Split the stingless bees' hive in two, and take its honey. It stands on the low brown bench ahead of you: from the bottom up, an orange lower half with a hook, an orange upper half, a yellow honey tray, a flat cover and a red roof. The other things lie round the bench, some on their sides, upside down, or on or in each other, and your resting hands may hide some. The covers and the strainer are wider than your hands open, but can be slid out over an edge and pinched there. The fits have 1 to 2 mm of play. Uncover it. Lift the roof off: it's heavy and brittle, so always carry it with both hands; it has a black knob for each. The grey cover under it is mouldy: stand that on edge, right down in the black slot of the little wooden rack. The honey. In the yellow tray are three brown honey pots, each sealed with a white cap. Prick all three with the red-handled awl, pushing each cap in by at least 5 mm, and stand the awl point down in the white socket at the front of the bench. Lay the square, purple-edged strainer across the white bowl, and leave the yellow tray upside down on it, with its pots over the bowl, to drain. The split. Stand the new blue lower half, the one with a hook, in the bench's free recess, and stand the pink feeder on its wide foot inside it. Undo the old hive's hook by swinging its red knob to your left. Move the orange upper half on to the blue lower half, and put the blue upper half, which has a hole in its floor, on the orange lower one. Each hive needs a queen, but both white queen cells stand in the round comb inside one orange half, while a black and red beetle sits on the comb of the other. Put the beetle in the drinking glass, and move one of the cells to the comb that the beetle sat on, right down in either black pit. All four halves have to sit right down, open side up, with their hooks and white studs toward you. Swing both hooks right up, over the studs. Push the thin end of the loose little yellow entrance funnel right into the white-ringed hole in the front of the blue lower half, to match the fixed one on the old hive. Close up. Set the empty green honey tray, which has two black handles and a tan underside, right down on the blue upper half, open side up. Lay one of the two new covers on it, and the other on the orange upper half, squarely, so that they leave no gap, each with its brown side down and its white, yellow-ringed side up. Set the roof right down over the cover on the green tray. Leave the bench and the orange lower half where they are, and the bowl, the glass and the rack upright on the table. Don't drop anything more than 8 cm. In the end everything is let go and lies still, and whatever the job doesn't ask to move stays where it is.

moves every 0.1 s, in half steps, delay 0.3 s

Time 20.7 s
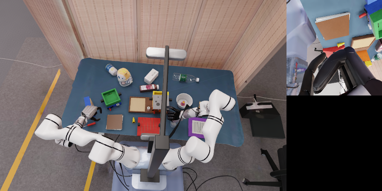C560 R546788388432499573499600501029e599684348 L429786372567574500515486598036e400689320

hold
hold
hold
hold
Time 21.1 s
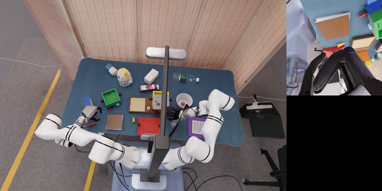C560 R545789389431499573499600501008e598684348 L429786372567574500515486598036e400689320

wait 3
R500480500
R500460500
R530460507509490488497
R562470509519480475497
R589474514524474465497
R593472516526472461497
R597470518528472461497
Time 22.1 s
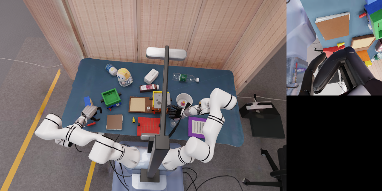C560 R549782389428500569504600505008e598677346 L429786372567574500515486598036e400689320

R595470518528472463497
R599470518528472461497
R597470518528472461497
R597478518528474463497
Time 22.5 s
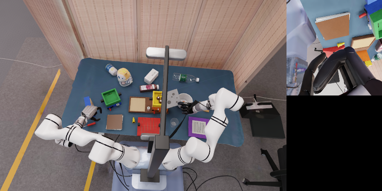C560 R568776392416509553527592528008e600669340 L429786372567574500515486598036e400689320

R599486518526474463497
R601502518526474463497
R599514518528474463497
R597526516528476465497
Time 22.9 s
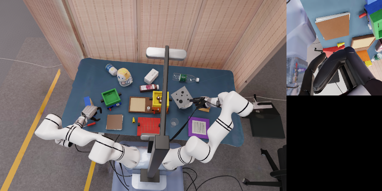C560 R588771396410524537542573553008e607666332 L429786372567574500515486598037e400689320

R595532516528476465497
R595534516526476465497
R595534516526476465497
R593536516528474465497
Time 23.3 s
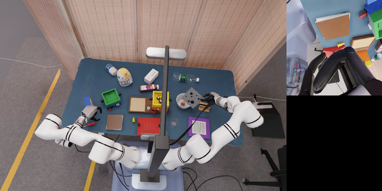C560 R608775399413543524545547576008e619675322 L429786372567574500515486598037e400689320

R591536514529474467497
R579532511525476471497
R566528509521480473497
R532530507511488487497
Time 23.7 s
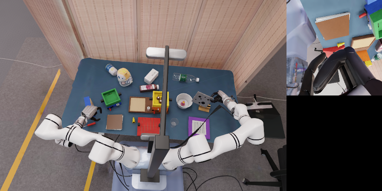C560 R628782403423562518536518592008e629695311 L429786372567574500515486598037e400689320

R504534502
R492522502
R494506502
hold
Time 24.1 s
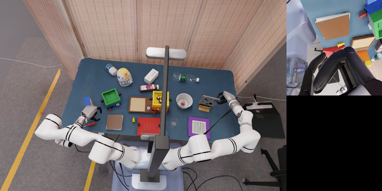C560 R640789404431571518527502596008e629712306 L429786372567574500515486598037e400689320

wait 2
R500504502
R500510502500500502497
R498512502
R496510502
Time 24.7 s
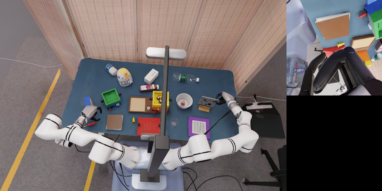C560 R639791404431570517527502596008e629714307 L429786372567574500515486598037e400689320

R498510502
R500512500
R498508500
R498504500
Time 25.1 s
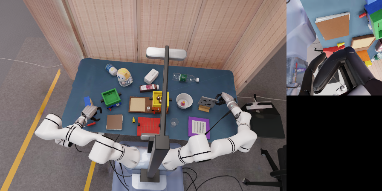C560 R639793405430570518527502596008e628716308 L429786372567574500515486598037e400689320

R498504498
hold
hold
R498508500
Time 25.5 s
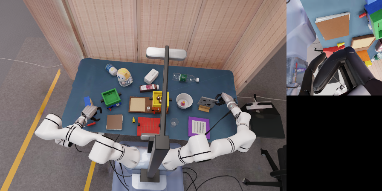C560 R639794405430570518527502596008e627718308 L429786372567574500515486598037e400689320

R498514500
R498514500
R500508500
R500506500
R500508502
R498510502
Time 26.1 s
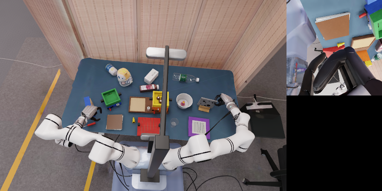C560 R639796405430570518527502596008e627719309 L429786372567574500515486598037e400689320

R498510502
R500506502
hold
hold
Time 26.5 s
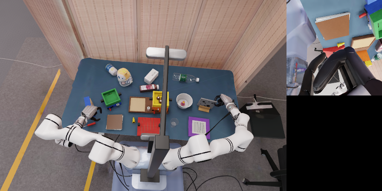C560 R639798405430570517527502596008e626721309 L429786372567574500515486598037e400689320

hold
R498498500500502500531
R500498500500502500531
R502498500500500500517
R504500500500500500505
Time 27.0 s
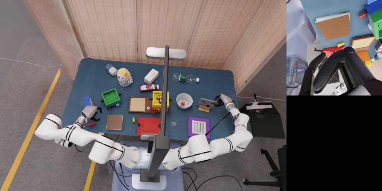C560 R639799405430570517527502596011e626722310 L429786372567574500515486598037e400689320

hold
hold
hold
R522480493 L480526491499476514493
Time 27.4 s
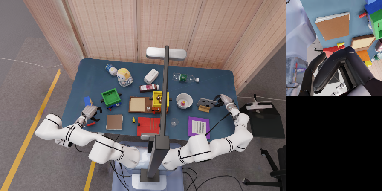C560 R639799405430570518527502596027e626721310 L429786372567574500515486598037e400689320

R542458488 L459552480495452530493
R529440487 L455568472485444529500
R495436488502498496500 L451570484483448531500
R481430481503492484500 L440572495482454535500
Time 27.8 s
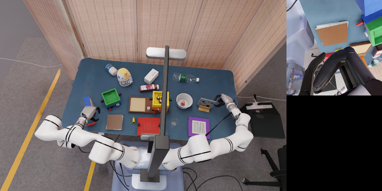C560 R642796404430569518527503596027e627719309 L424789372558581508506486599037e399691320

R485422473505490474500 L442572499480460535500
R472436465505488472500 L448556510481476533500
R464456458505490472500 L457542518483490527500
R449476444507488470500 L475520517491496514500
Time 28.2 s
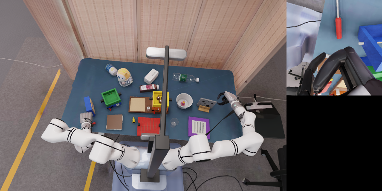C560 R640782401434574516523499597027e630709300 L410805367528595511473497596037e400704322

R441486437506486466500 L496506510
R431496429505490474500 L502500504
R429498427503494482500
R464502458502498492500
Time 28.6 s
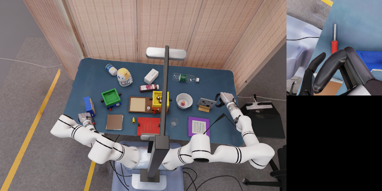C560 R630774391450586514512491599028e631701285 L402812369512599503465501594037e404711329

R496500490
R508500500
hold
hold
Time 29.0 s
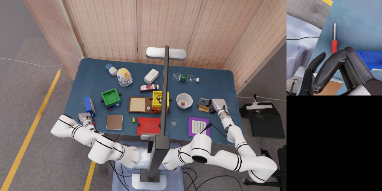C560 R618773380459590514506488599028e628702273 L402812369513599503465501594037e404711330

hold
L502518500
L504534500
L508538496500500496500
L504522494
L500518494498500500487
